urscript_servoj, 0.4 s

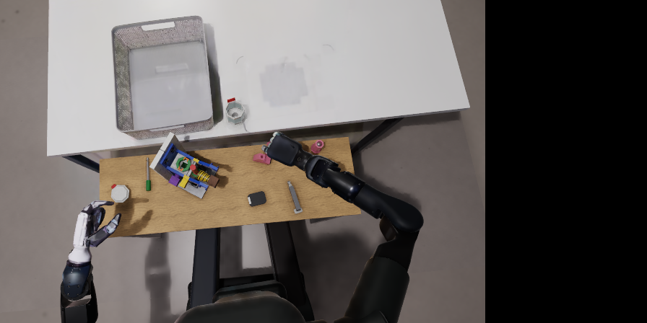R joints -41 -42 62 9 -56 -4 -4, 474 -157 -23, 9 32 -94, 47 82 33, 22, tips -55 90 160, -59 134 171, -48 91 112, -66 101 104, -85 106 97. L joints 10 39 8 -15 -29 -12 -12, 336 283 188, 32 -95 5, 87 32 37, 25, tips -5 95 162, -6 147 169, 13 109 112, 26 107 111, 47 108 113. Camera 208 -24 1061, 22 -3 -97, -16 -99 -1
servoj([-0.7105, -0.7283, 1.0902, 0.1565, -0.9843, -0.0630, -0.0646]) # right
rq_move(194) # right
set_thumb([-0.055, 0.090, 0.160]) # right
set_index([-0.059, 0.134, 0.171]) # right
set_middle([-0.048, 0.091, 0.112]) # right
set_ring([-0.066, 0.101, 0.104]) # right
set_little([-0.085, 0.106, 0.097]) # right
servoj([0.1751, 0.6752, 0.1318, -0.2678, -0.5005, -0.2064, -0.2168]) # left
rq_move(185) # left
set_thumb([-0.005, 0.095, 0.162]) # left
set_index([-0.006, 0.147, 0.169]) # left
set_middle([0.013, 0.109, 0.112]) # left
set_ring([0.026, 0.107, 0.111]) # left
set_little([0.047, 0.108, 0.113]) # left

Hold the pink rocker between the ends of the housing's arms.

servoj([-0.7133, -0.7107, 1.0975, 0.1969, -0.9943, -0.0777, -0.0953]) # right
rq_move(200) # right
servoj([0.2255, 0.6196, 0.2195, -0.2793, -0.5011, -0.1938, -0.2456]) # left
rq_move(168) # left
set_thumb([-0.005, 0.096, 0.162]) # left
